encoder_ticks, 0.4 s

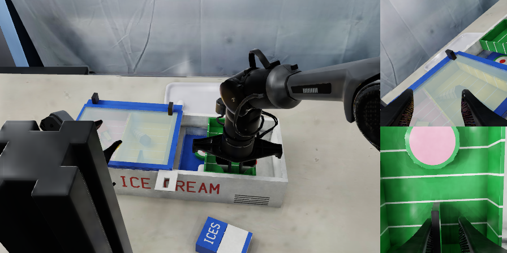R joints 34 103 -63 -6 47 42, 302 -122 75, 17 -1 -99, -7 -100 0, 22. L joints -34 87 -12 -4 -59 31, 295 123 162, 86 -47 -18, -49 -71 -50, 45. Camera -157 -48 592, 75 2 -66, 3 -100 0
2431,3224,1332,1977,2585,2521,22,1656,3037,1916,1998,1378,2398,45

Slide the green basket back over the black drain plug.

2378,3191,1374,1976,2569,2466,22,1656,3037,1916,1998,1378,2398,46
